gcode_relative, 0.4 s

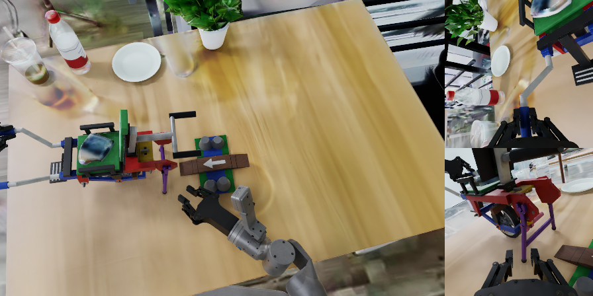R 367 135 81, 50 87 -1, 83 -48 -28, 26. L 437 531 198, 67 -53 -52, -69 -16 -71, 13. Camera 123 25 878, 43 4 -90, 10 -100 0

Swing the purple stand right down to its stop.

T1 G91 G1 X0.0 Y0.0 Z0.0 A0.0 B0.0 C0.0 S26.9
T2 G91 G1 X1.0 Y-5.3 Z8.6 A2.2 B0.5 C0.1 S45.1
